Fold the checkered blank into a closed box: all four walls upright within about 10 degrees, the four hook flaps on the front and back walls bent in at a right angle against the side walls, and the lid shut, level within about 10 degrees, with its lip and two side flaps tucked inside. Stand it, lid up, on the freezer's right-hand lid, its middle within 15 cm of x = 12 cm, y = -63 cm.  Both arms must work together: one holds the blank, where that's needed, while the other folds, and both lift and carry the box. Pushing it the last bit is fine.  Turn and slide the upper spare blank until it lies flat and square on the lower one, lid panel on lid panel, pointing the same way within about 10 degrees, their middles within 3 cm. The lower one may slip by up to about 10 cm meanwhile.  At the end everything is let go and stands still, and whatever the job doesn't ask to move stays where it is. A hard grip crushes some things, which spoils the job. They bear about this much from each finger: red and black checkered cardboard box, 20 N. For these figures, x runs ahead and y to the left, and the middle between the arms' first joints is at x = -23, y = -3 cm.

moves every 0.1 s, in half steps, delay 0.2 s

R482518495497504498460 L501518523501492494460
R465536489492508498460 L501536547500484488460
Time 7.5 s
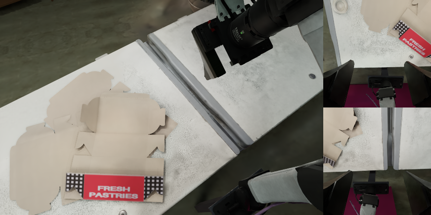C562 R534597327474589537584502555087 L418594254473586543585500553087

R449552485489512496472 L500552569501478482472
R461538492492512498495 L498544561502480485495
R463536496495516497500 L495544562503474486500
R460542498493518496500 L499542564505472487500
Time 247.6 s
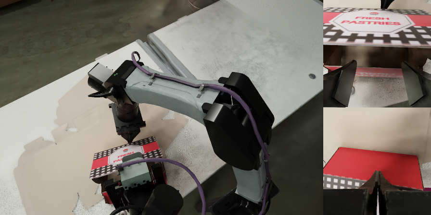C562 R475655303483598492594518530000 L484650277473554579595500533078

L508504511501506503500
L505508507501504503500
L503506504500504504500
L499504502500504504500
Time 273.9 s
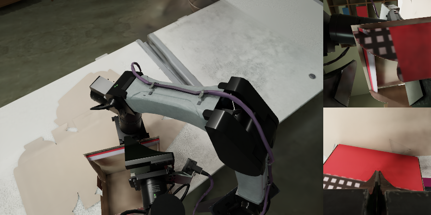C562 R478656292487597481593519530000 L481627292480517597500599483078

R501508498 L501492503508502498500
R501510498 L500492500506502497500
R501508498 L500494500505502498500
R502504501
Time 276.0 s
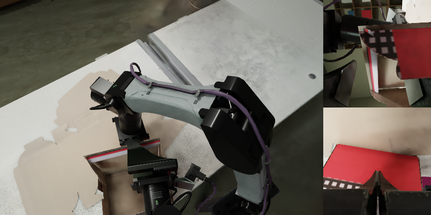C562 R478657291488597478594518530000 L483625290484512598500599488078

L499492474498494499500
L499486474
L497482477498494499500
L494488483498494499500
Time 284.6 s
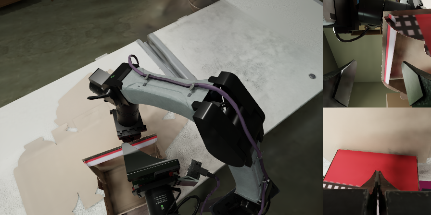C562 R476657297488597480594518530000 L481618286470504595498600495078

L505468512505504496500
L505466507505504496500
L504464505506504497500
L504462505506502497500
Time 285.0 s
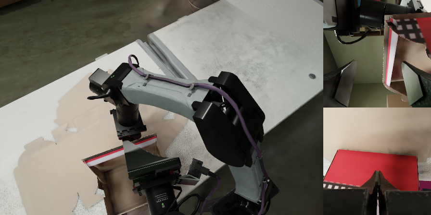C562 R476657297488597480594518530000 L482617287471504596497600495078

L507464504506502497500
L507464504506502497500
L505464503507502495500
L505466503506502494500
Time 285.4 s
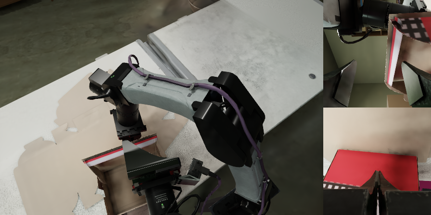C562 R476657297488597480594518530000 L482616287471504596497600496078

L505466503506502494500
L506468506505504496500
L506472506505504496500
L506476506
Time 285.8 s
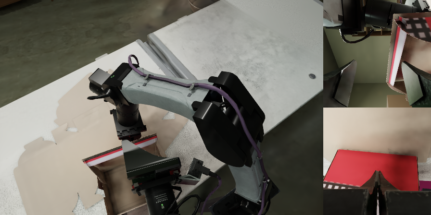C562 R476657297488597480594518530000 L482615287471503596498600497078

L504476505
L504480505
L503484502
L503494502
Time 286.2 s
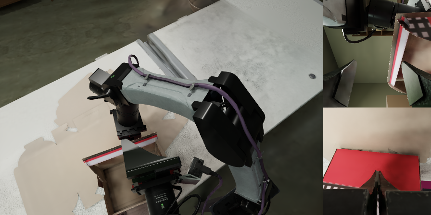C562 R476657297488597480594518530000 L482613287471502596499600498078

hold
hold
hold
hold
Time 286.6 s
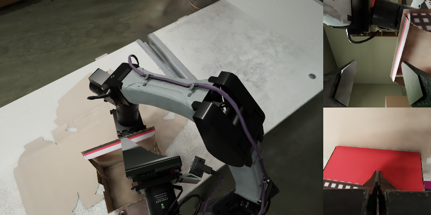C562 R476657298488597480594518530000 L482611287472501596499600499078

hold
L497502501503494474500
L496500500505488446500
L491500500509484423500
L487506495510480409500
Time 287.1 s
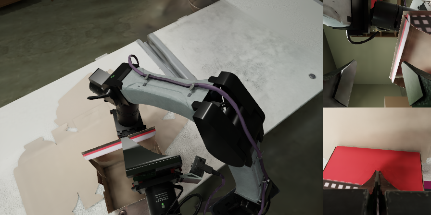C562 R476657298488597480594518530000 L483611288473502596504600499078

L481518489507478405500
L481528489504476406500
L480512491512472397500
L483496493520470390500
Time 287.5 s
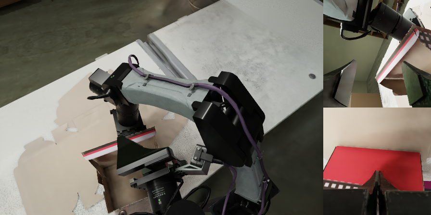C562 R476657298488597480594518530000 L484612288471512595540592501078

L484506491516474394500
L486526492507476401500
L490532492505478404500
L495528493506480403500
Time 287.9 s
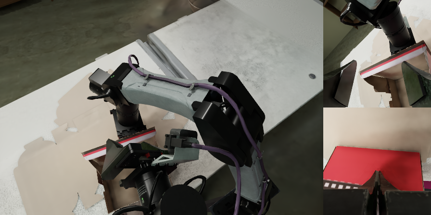C562 R476657298488597480594518530000 L482608288468519593579559515078

L478528527501476409500
L461528561494472416500
L464540576492478441500
L484564574488492464500
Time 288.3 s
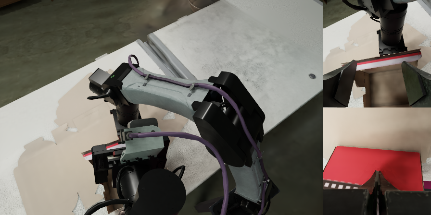C562 R476657298488597480594518530000 L479610290468531590594519527078

L505572537488500480500
L513552514495502488500
L512528495503498490500
L512524484504496493500
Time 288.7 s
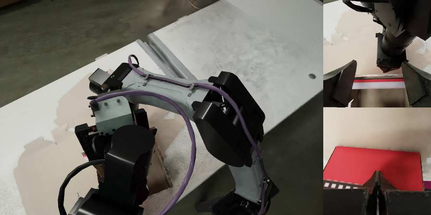C562 R476657298488597480594518530000 L475616299469542585595504532078

L514522467503496495500
L520518452505496496500
L519530437504494497500
L514544430503490499500
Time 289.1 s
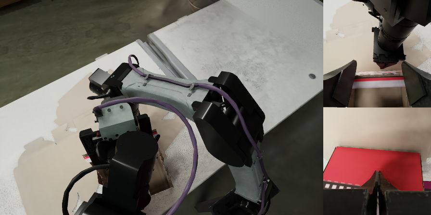C562 R476657298488597480594518530000 L478618296472543586595502530078

L510562425499488502500
L509574423498486503500
L503584429498486503500
L499590433498484503500
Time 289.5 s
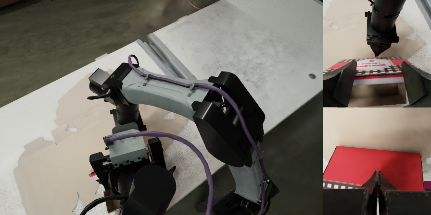C562 R476657298488597480594518530000 L484622286476541588596499527078

L491588447501484503500
L489582457503484502500
L486568472507484499500
L488552484510484499500
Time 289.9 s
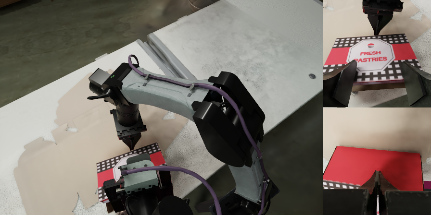C562 R476657298488597480594518530000 L487636276475545586596503526078

L490536494511486497500
L489532499510488499500
L488526500509488500500
L489520499505490503500
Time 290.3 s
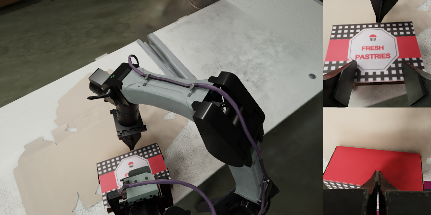C562 R476657298488597480594518530000 L487643273474544586596501529078

L489514499505490503500
L488514498505490503500
L486514497504490505500
L486514497504492505500
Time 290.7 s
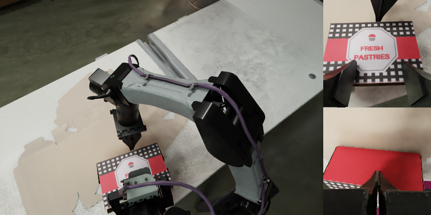C562 R476657298488597480594518530000 L487644273474544586596500529078

L487512495503492504500
L490506497501494503500
L496502500
hold
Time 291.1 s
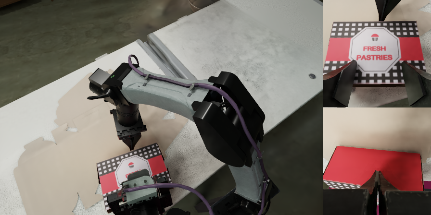C562 R476657298488597480594518530000 L486646273470542586595501532078

hold
hold
hold
R496502500502498501500 L500506500
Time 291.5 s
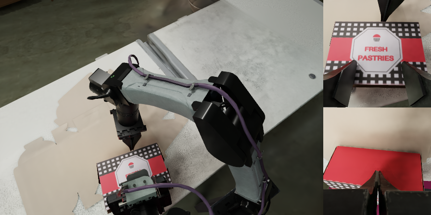C562 R476657298488597480594518530000 L485646273469541586594501534078

R491504500 L498514499
R486504501503496502500 L497518501
R481506501 L497520501
R478506499505496503500 L499514502
R479506497505496503500 L499508502
R479506497505496503500 L501488494497502498500
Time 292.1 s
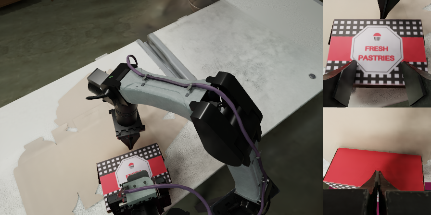C562 R475658298488597481593518531000 L485649273469542585594501534078

R478506499503496502500 L504474484493502496500
R481510501507498504500 L513476457487500495500
R488512500507498504500 L522480441486500492500
R494512499509500505500 L516494431482498495500
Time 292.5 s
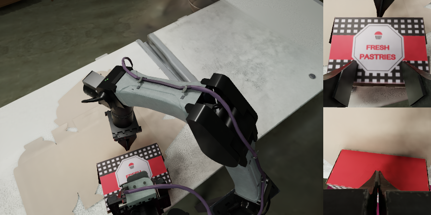C562 R472659298487598483593518533000 L485648271469543585594501534078

R500512496508500502500 L498504435482492499500
R503514495510500503500 L488508448484490500500
R500508496512500507500 L486510460488490500500
R499504497512500507500 L485510469490492501500
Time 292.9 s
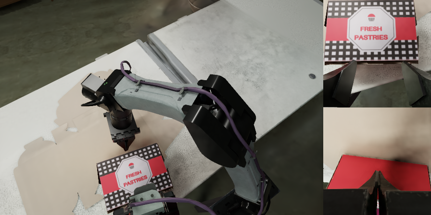C562 R471661298486598486592518534000 L491647263473550582595499531078

R497492498511500509500 L487512482492496502500
R493480501510500510500 L487512490494496503500
R494478499509500509500 L489516496494498503500
R497478496507500508500 L488522498494498503500
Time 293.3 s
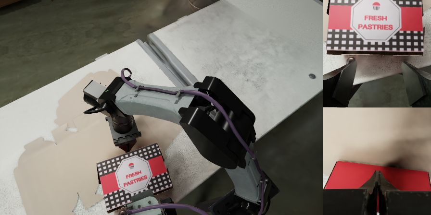C562 R472665297487599488592516535000 L491649259472553580594498534078

R498482495508500507500 L488526498494500503500
R501482494508500507500 L489524499493500501500
R500480496506500506500 L491518500493500501500
R500478496505500507500 L494512499493500501500
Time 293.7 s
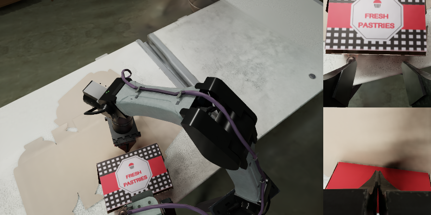C562 R472666298486599490592516535000 L490651259471553580594499534078

R499478497505500507500 L495512497494502503500
R499478497505500507500 L494512494493502505500
R498480499503500506500 L494512494493502505500
R497488498 L494510494493502505500
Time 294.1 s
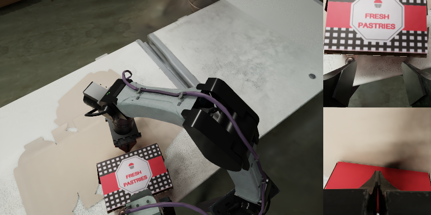C562 R472665297485599491592517535000 L490651260471553580594498535078

L494508494494502503500
R502504497 L495504497
R504504497 L495504497
hold
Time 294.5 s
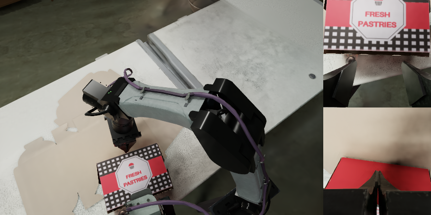C562 R471663297483598493592518536000 L490653259471555579594499535078

hold
hold
hold
R499500497 L495498509
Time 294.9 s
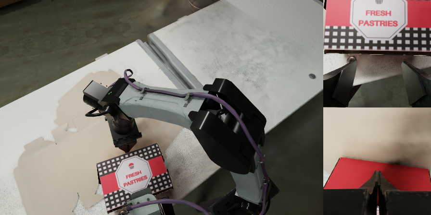C562 R472663297484598492592518536000 L489653259471555578594500534078

R500500496 L493496517
R500500496 L495496518
R501500494 L503494520
R500498496 L506494522505502496500
R500496496 L506494522505502496500
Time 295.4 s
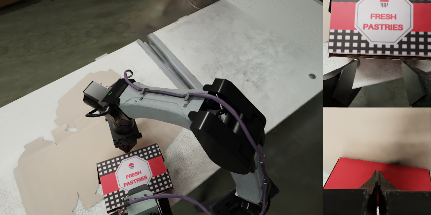C562 R472663297484598492592518536000 L487653260469556577594503535078

R499494497 L506494522505502496500
R499494497 L505494524505502496500
R498496499 L507496520505502496500
R499496497 L508496518506502494500
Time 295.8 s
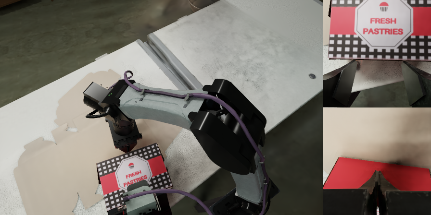C562 R472664296484598492592518536000 L486653262469556577594503535078

R499496497 L509496517505502496500
L509496517505502496500
L510494515506500494500
L511496513506500494500
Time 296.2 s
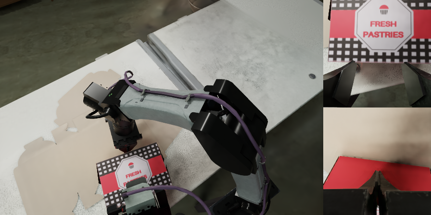C562 R472663296483598492592518536000 L485653264470556577594503535078

L510496510505500496500
L510496510505500496500
L510496510505500496500
L509496509505500496500
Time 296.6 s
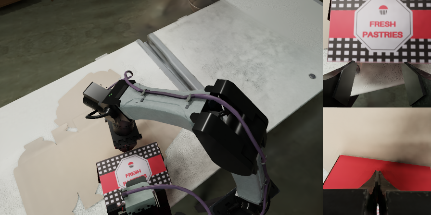C562 R472663296483598493592518536000 L486653264470556577594503534078

L508496507
L504496505
L503498502
hold
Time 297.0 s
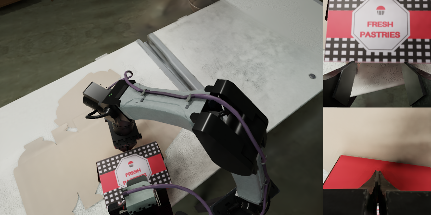C562 R472663296483598493592518536000 L486653265471555578594501534078

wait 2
R504502497 L501498503
R503502495 L500498504
R504500493 L499498506
R505498491 L498498508
R505494491 L499494506
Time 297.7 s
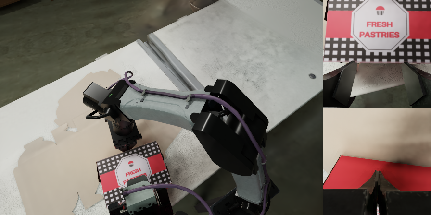C562 R472663296483598494592518536000 L487653265471555578594501534078

R503492490 L497490505
R503484490 L497484505
R503478490 L497476505
R503468490 L498466503
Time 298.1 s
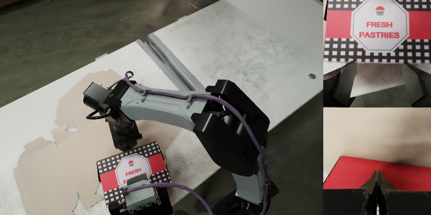C562 R472663296483598494592518536000 L487653266471555578594501534078

R503460490 L498456503
R503454490 L498448503
R503450490 L498444503
R504458489 L496456503
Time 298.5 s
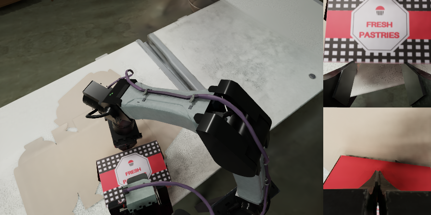C562 R472661297482598495592519536000 L487651266471556578594501534078

R504470489 L495468502
R507480488 L493478501
R505484487 L493478501
R504484489 L493478501
